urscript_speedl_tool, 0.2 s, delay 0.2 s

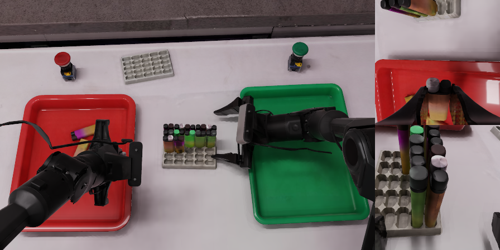R 67 844 380, -84 52 14, 9 -12 99, 100. L -146 774 298, 18 86 47, -3 48 -87, 22. Camera 871, 0 90 43, 100 0 0

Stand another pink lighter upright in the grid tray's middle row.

speedl(in_tool([0.000, 0.000, 0.000, 0.00, 0.00, 0.00]), a=5) # right
rq_move(0) # right
speedl(in_tool([0.083, -0.021, -0.020, 0.29, 0.34, -0.56]), a=5) # left
rq_move(227) # left
